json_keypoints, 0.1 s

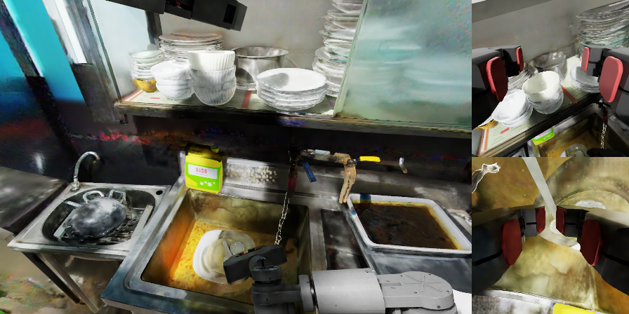R 622 -37 49, 57 6 -82, -27 95 -12, 28. L 618 53 863, 84 -51 -21, -55 -79 -28, 106. Base. Head 0 35. Camera 131 0 876, 81 1 -58, 1 -100 0
{"right": {"points": [554.0, -44.1, 147.4, 629.1, -59.9, 52.1, 615.9, -14.3, 46.2]}, "left": {"points": [517.8, 114.0, 889.0, 583.6, 3.6, 846.0, 652.6, 103.1, 880.9]}, "base": [0.0, 0.0, 0.000], "head": [0.000, 0.618]}

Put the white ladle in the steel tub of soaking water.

{"right": {"points": [554.1, -40.7, 143.1, 630.0, -57.2, 48.2, 616.0, -9.1, 42.0]}, "left": {"points": [517.8, 114.0, 889.0, 583.7, 3.7, 846.0, 652.7, 103.2, 880.9]}}
